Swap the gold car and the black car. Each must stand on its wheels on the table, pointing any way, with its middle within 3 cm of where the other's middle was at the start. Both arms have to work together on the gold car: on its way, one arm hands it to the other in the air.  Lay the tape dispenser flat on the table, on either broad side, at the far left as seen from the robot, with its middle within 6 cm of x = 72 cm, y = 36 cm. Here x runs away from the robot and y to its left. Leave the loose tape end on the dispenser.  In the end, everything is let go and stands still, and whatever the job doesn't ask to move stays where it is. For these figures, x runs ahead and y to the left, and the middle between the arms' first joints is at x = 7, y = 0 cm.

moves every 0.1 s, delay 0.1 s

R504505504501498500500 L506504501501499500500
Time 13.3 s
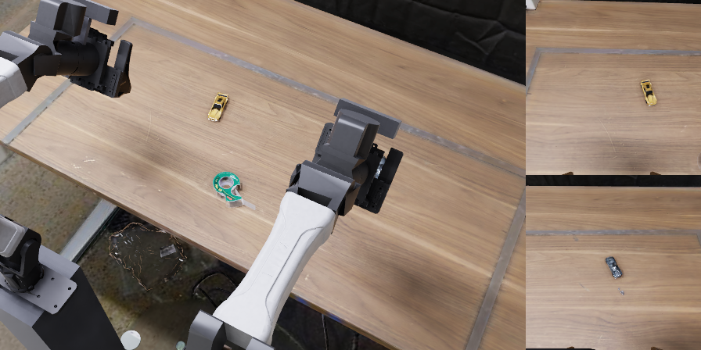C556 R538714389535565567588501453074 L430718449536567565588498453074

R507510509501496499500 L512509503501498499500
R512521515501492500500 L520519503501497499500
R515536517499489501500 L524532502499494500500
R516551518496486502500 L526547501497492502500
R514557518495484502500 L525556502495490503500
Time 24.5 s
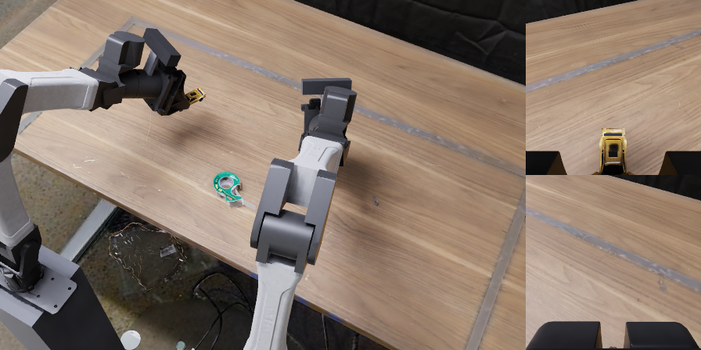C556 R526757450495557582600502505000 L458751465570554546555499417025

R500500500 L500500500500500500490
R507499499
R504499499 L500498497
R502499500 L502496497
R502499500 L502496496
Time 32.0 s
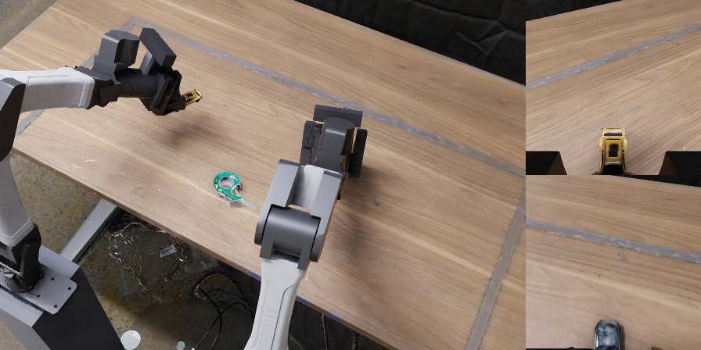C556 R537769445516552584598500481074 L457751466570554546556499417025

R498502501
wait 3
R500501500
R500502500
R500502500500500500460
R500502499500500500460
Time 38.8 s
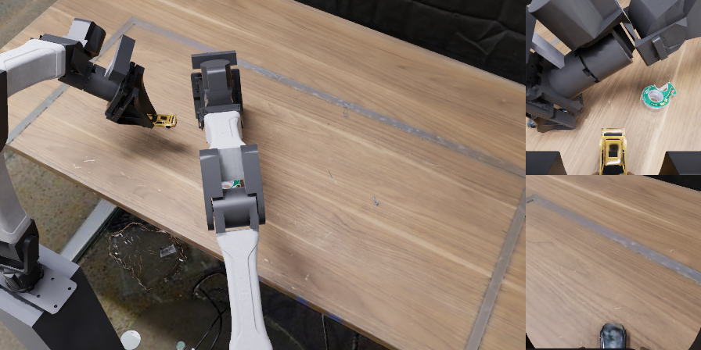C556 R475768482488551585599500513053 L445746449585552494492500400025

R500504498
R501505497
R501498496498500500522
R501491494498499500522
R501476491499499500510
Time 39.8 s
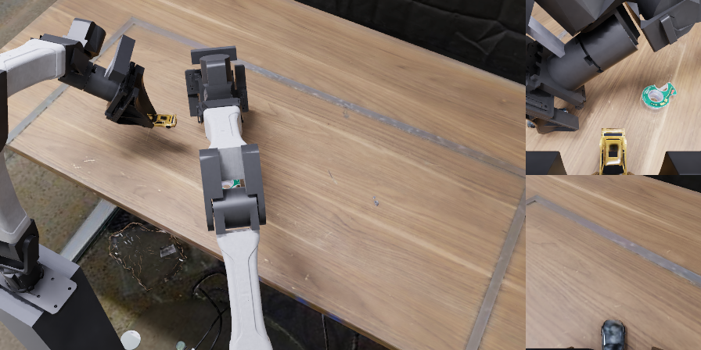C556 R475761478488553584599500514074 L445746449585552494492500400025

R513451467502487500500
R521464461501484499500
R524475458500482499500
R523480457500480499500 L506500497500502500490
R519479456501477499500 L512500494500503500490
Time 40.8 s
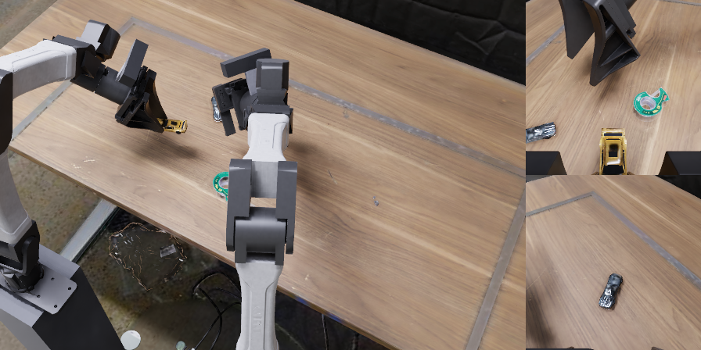C556 R492746450456555571586502551074 L454746444584551484481501402025

R513481456504478499500 L537500481499509501490
R512481456505477500500 L541500479499510501490
R508482467505482500500 L529501485499506501490
R508482467506482500500 L528502486499506501490
R509482463506481500500 L531502484499507502490
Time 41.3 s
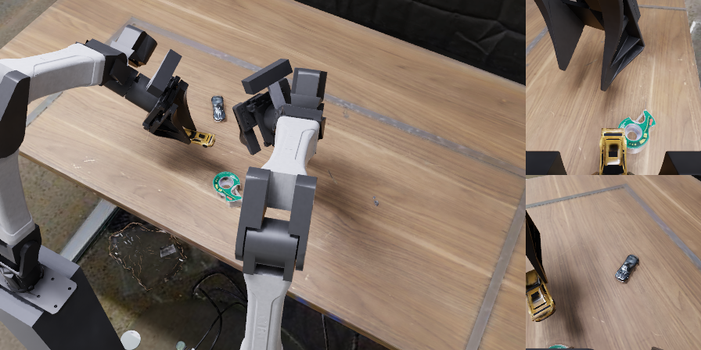C556 R497744439443556561575505566074 L466746438582551474469501405025

R513479460507480500500 L538502482500509502490
R512476473509484499500 L530502484500507502490
R512474475512482498500 L528503485500506502490
R512472471513479498500 L530503485500507502490
R511474474513480499500 L527503487500506502490
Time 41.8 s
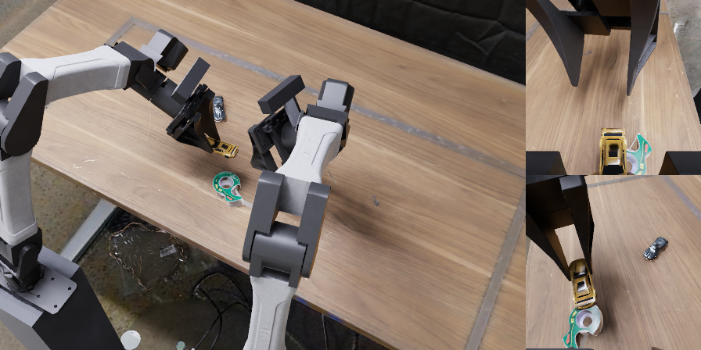C556 R502742422430557543559512580074 L481746431578550463456502410025

R503485492515485498500 L525503485500506502490
R489497505514488498500 L521503486499505502490
R480508507509492499500 L514503490499503502490
R475514504503494501500 L508504493
R479515495498497503500 L503503495
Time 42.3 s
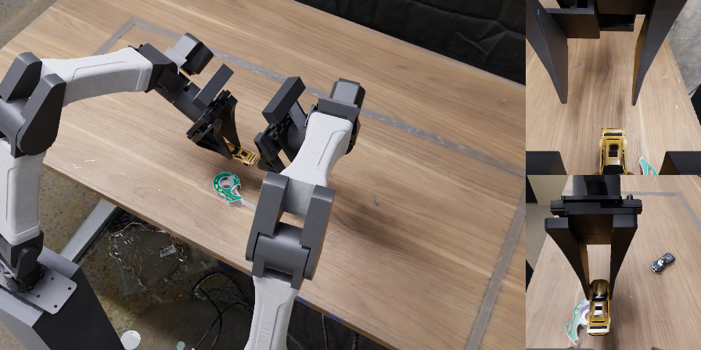C556 R501740426428553544550495587074 L487746428576550458451502413025

R484516493496499503500 L502503496
R486517494495500503500 L502502496
R485517494495500503500 L502502496
R486517493495500503500 L502502496
R489517491494500503500 L502503496
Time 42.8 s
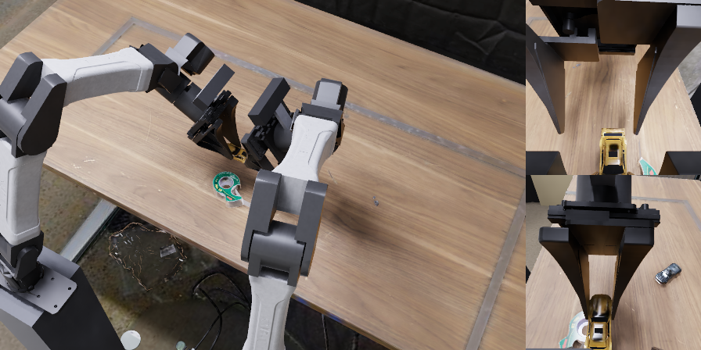C556 R495743428426552544548495587074 L487746428576550458451502413025

R491516491494501502500 L501503496
R491516492495501502500 L501503496
R490516492495500502500 L501503497
R491516491494500502500 L501503497
R493514490494500501500 L501503497
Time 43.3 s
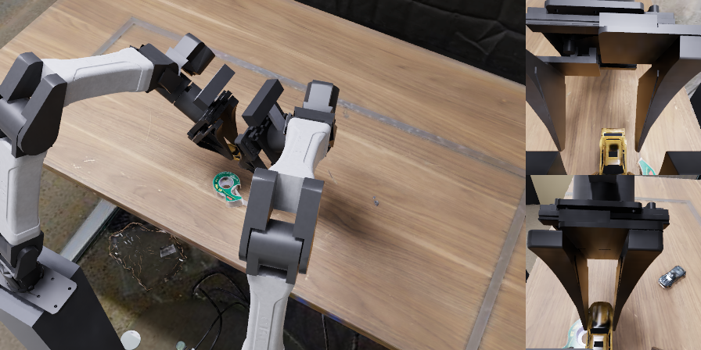C556 R493745429426551544548495587074 L487746428576550458451502413025

R496513489495500501500 L501503497
R497511490496501501500 L501503497
R498511490496501501500 L501502497
R498510489495500501500 L500502498
R497509489495500501500
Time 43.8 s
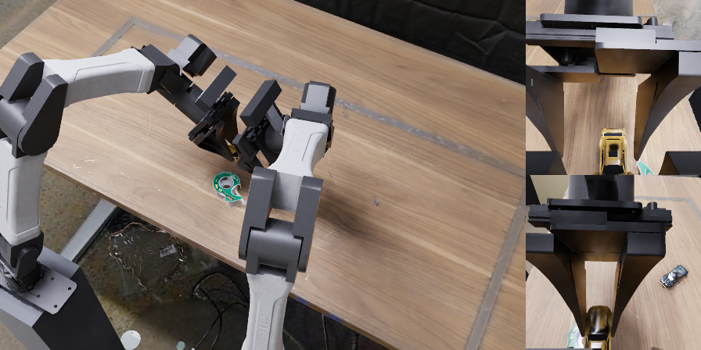C556 R493746429426551544549496587074 L488747427575551458451501413025

R498509489496500501500
R498509489496500501500
R497509489496500501500
R498509489496500501500
R497509489496500501500
R498509489496500501500
R498509489496500501500
R498509489496500501500
R498509489496500501500
R498509489496500501500
R498506491497500501500
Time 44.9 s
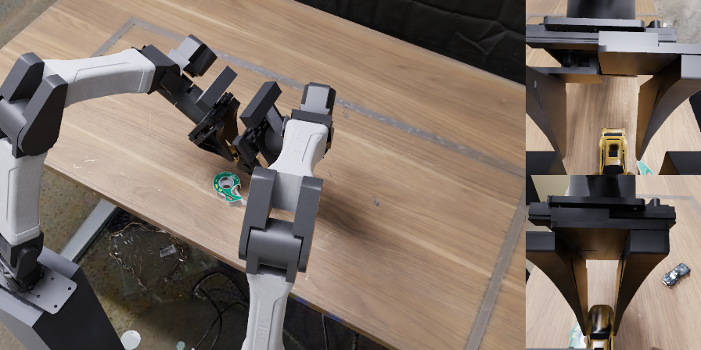C556 R492748428426552543549498587074 L488747427575551458451500413025

R499502494
R499499497
R499499498
R499498498
R499498498
R500498498
R500498498
R499498498
R499498498500500500460
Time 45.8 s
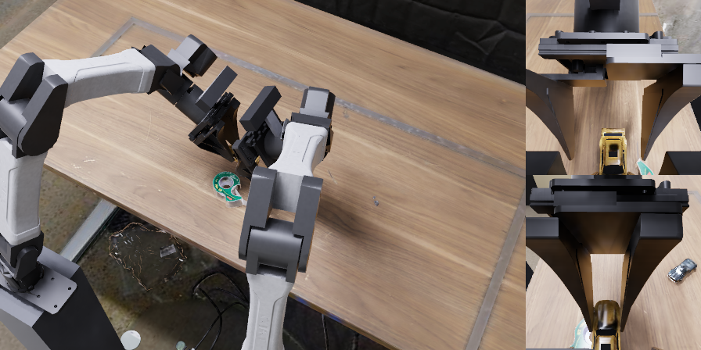C556 R492749427426552542549500587074 L488747427575551458451500413025

R500498498500500500460
R500498498500500500460
R500498498500500500463
R501497501501500499475 L499499497
R502497501501500499476 L499499497
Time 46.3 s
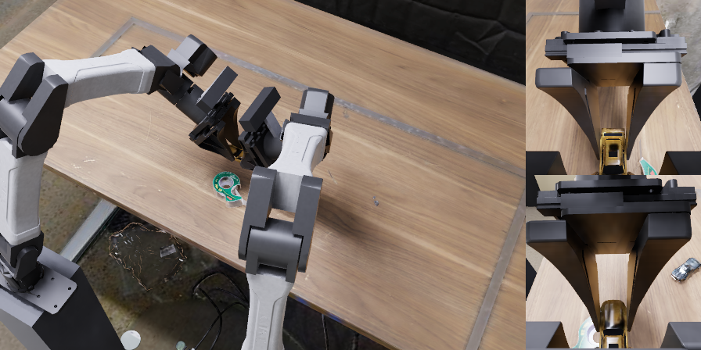C556 R491749426425552541549501587025 L488747428575552460452502412025

R502497501502500499476 L499499497
R502497501502500499476 L499499497
R502497501 L499499497499501500528
R502497501 L499499497499500500528
R502497501 L500499497499500500525
R501497501 L500498498
R501497501 L501496500
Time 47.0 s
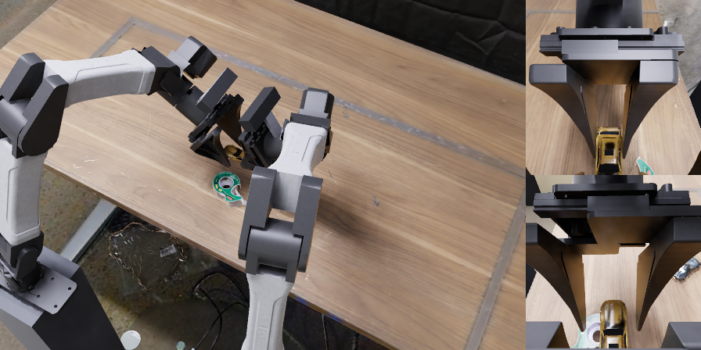C556 R492749426426553541549501587025 L487748427575552459452500412051

R500497500 L501497500
R500497500 L501496501
R500497500 L501496500
R506495497 L496493503500501499522
R512494493 L491489506500500499522
R523491487501500500490 L482481514502501498510
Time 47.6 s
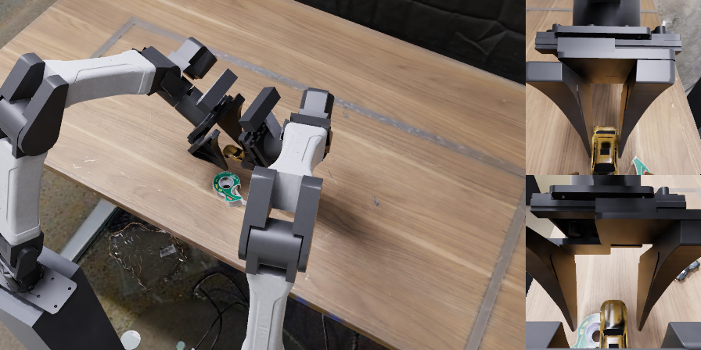C556 R492749425425553540549502587025 L486748425573553456451495413075

R535487485 L477472522504501496500
R528484493505500499490 L486470526508501493500
R530481503509505498490 L493475524512506492500
R534480506510509499490 L492482515512512495500
R531481503508510499490 L493487514512513496500
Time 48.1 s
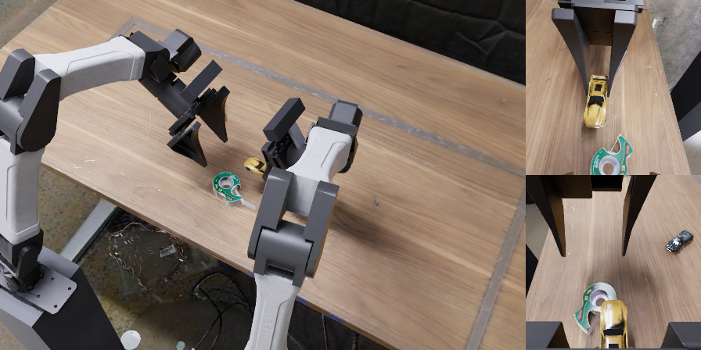C556 R505750421429555544554502584025 L476744426568555452449489415074

R535485499504515501490 L502508514513515496500
R535489501503519501490 L507527508513516499500
R524490499501515502490 L507527506511514500500
R527492497498518503490 L510529502509510500500
R532492500499521502490 L515529500508507498500
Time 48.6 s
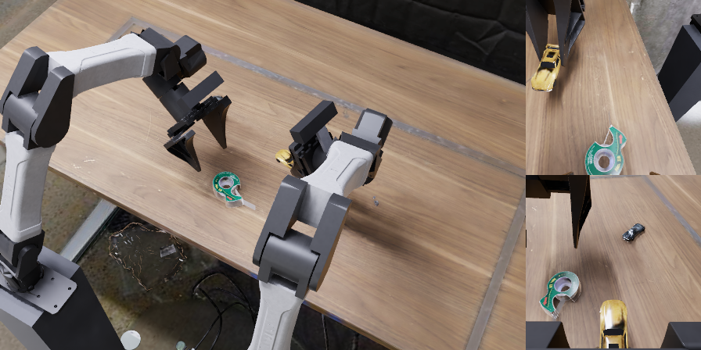C556 R520750423441552562572498570025 L477751426561558447435498424074

R540493501499525502490 L514529499506504499500
R543494498498527503490 L506531494501502502500
R543494498498527503490 L501523498500500503500
R543495498498528504490 L499514501500499503500
R543495499499528503490 L499509503
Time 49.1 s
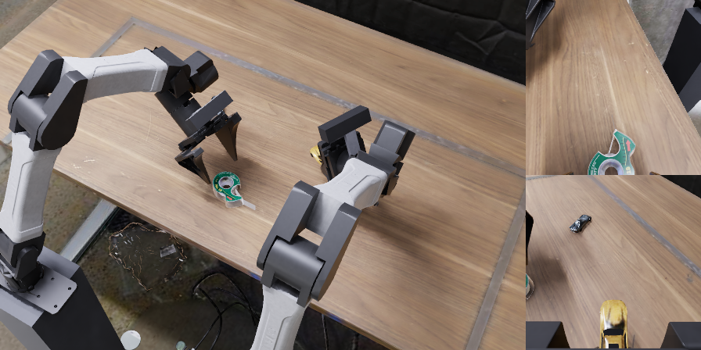C556 R536751425462551577589497546025 L480758425560559446433501426074

R544495499499528503490 L499508503
R543501501499527504490 L499508502
R543506504499526504490 L499507503
R531511502498520504490 L500507503
R526524503496515505490 L500507503
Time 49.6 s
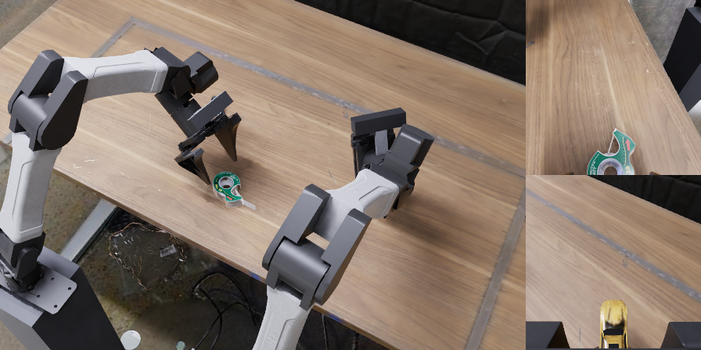C556 R552750427488549586599496516025 L480758425560559446433501426074

R524531507497513504490 L500507503
R519524505497509503490 L500507503
R517521506498507503490 L500507503
R516515510500505501490 L500507503
R514509511501503501490 L499506502
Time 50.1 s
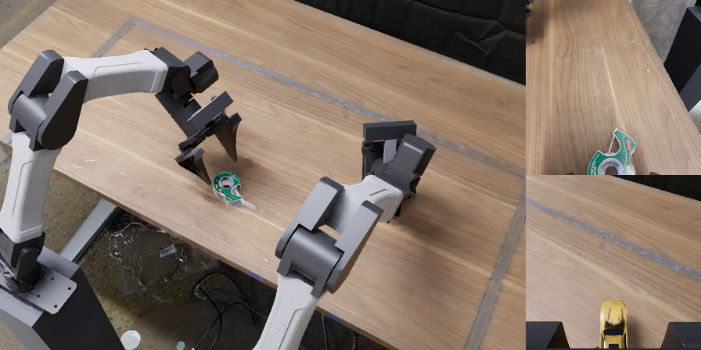C556 R557762429495552585600500506025 L480758425560560447433501426074

R513508511 L499504502
R513505512502502499490 L500502501
R514504513503502499490
R512504511
R511503510
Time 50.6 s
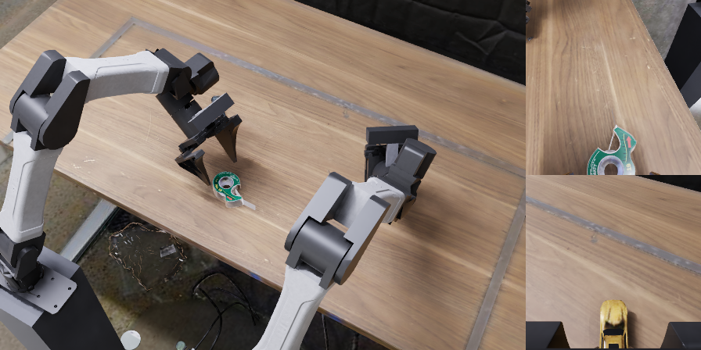C556 R559768431495553585600500505025 L480759425559560447433500426074

R511501510
R511501511
R511501511
R510501510
R509499508
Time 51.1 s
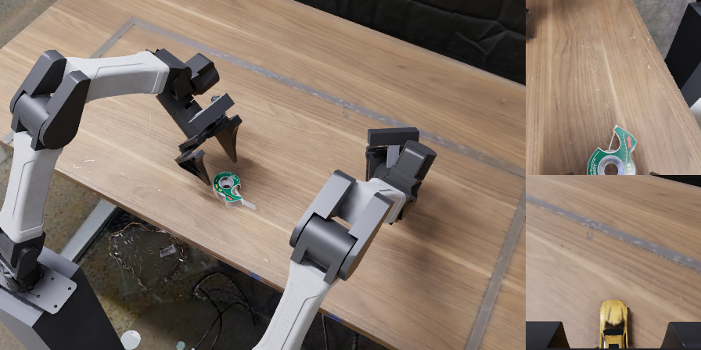C556 R560770433495553585600500505025 L480760425559560447433500426074

R508497507
R508497506
R507496506
R507497506
R507497506
R507497506
R507497506
R507497506
R506497505
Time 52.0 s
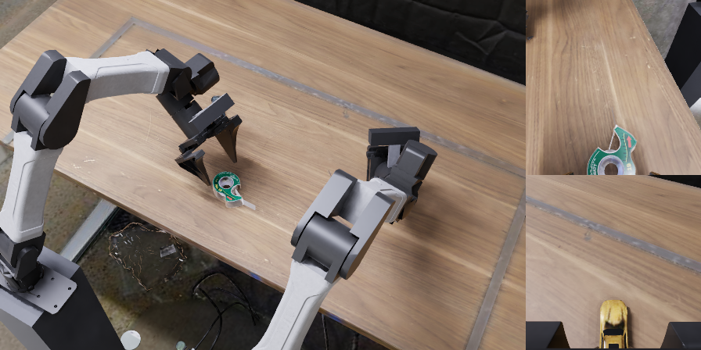C556 R561770434496552585600500505025 L480760425559560447433500426074

R505497503
R504497501
R503498500
R502499500
R502499500
R502499500
R502499500
R502499500
R502499501
R501499501
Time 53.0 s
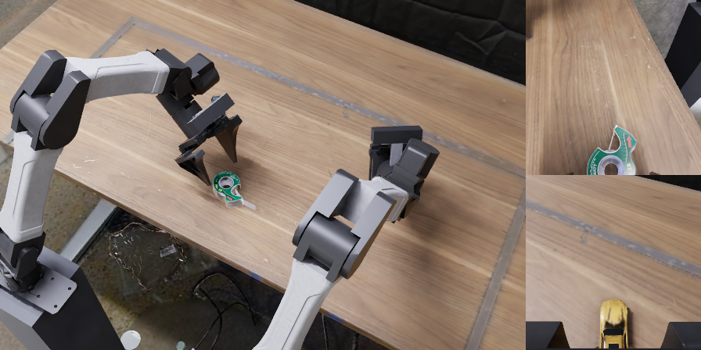C556 R562770434497551586600500504025 L480760425559560447433500426074

hold
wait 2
R500500500500500500528
R500500500500500500528
R500500500500500500526
R500500500500500500505
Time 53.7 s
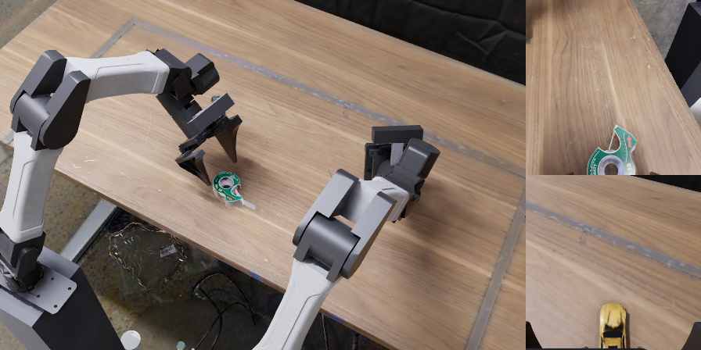C556 R562770434497551586600500504054 L480760425559560447433500426074

hold
hold
hold
hold
R499494500500500500522 L502504500500502500500
R499488500500500500522 L504508498500504500500
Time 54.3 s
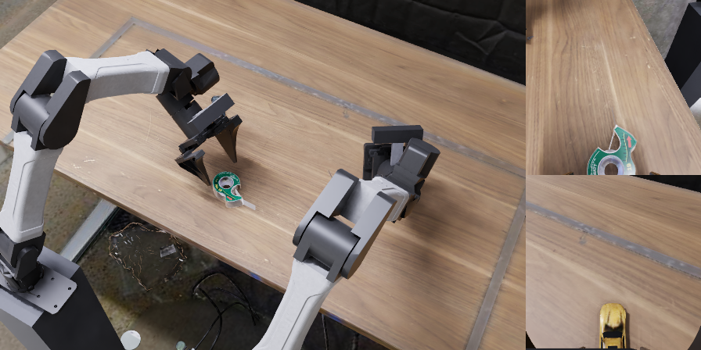C556 R562770434497551586600500504064 L480760425559560447433500426074

R499476499500500500511 L507512497500504500500
R498465498 L508510497502503498500
R498450494 L508508498502502498500
R499435493504500497500 L506508497
R501435495506500495500 L501510495
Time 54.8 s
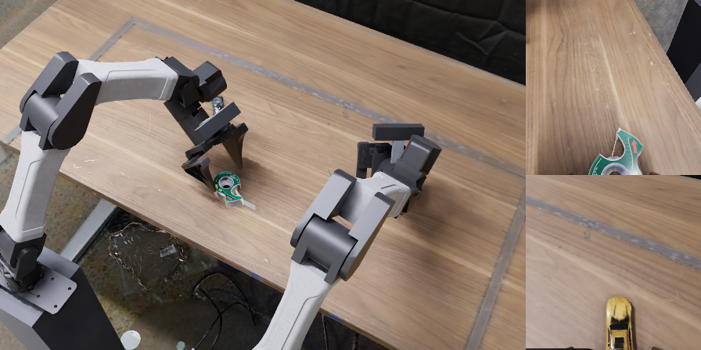C556 R561762431495555583600504503075 L483765424558560446431502428074

R500442487506499495500 L499513493
R495456478504499497500 L497514492
R492467472503498498500 L497514491498500502500
R490480477501498499500 L496511492498500502500
R487489477500497499500 L495508494498500502500
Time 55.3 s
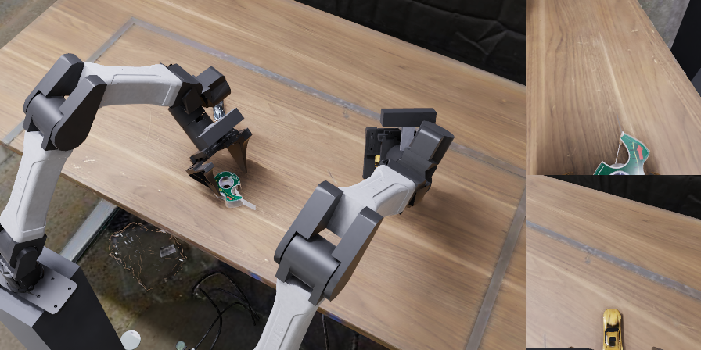C556 R563748426499551586600500501075 L485768423559560446430503428074

R485494478499496500500 L494506495498500502500
R485494476499496500500 L495505496498500502500
R488491479501497499500 L495505496498500502500
R488490482501497498500 L495505496
R489492486501497499500 L495504496
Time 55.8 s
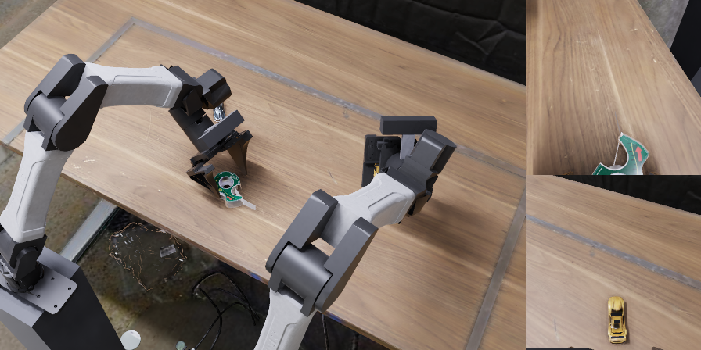C556 R561747420498552586600501501075 L484768423558560446430503428074

R489493487501497499500 L495504496
R489494485500497499500 L495504496
R489494484500497499500 L495504496
R489492485500497499500 L495504496
R489494487501497499500 L496503497
